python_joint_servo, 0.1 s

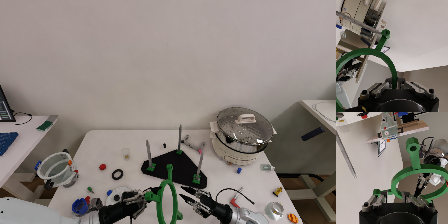R joints -55 42 -21 83 -108 -37 59, 363 -55 214, 30 89 34, -94 22 26, 31. L joints 161 36 -61 -113 -159 10 67, 330 28 302, 39 -90 20, 31 33 89, 13. Camera 100 -9 833, 76 2 -65, 2 -100 -1
right.servo_j([-0.961, 0.737, -0.361, 1.451, -1.878, -0.640, 1.024])
right.gripper.move(0.031)
left.servo_j([2.807, 0.630, -1.072, -1.977, -2.772, 0.176, 1.172])
left.gripper.move(0.013)

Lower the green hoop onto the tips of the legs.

right.servo_j([-0.978, 0.763, -0.317, 1.432, -1.896, -0.622, 1.057])
right.gripper.move(0.032)
left.servo_j([2.825, 0.643, -1.082, -1.979, -2.773, 0.170, 1.189])
left.gripper.move(0.000)
